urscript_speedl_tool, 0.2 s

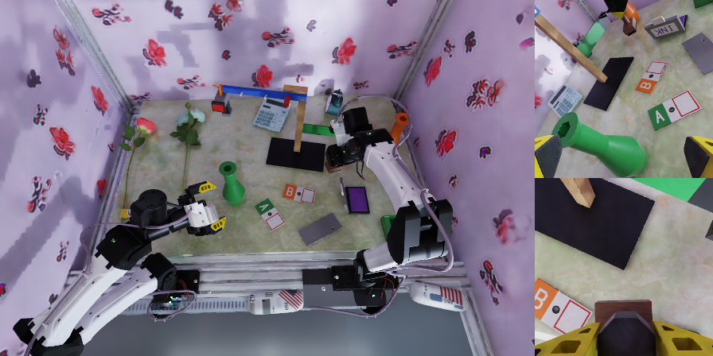R 208 775 535, -14 89 44, 96 1 28, 30. L -150 702 337, 77 37 53, 29 54 -79, 79. Camera 942, -2 86 51, 100 2 0

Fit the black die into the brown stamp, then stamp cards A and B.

speedl(in_tool([0.024, 0.062, 0.014, -0.36, 0.00, 0.62]), a=5) # right
rq_move(204) # right
speedl(in_tool([0.000, 0.000, 0.000, 0.00, 0.00, 0.00]), a=5) # left
rq_move(37) # left
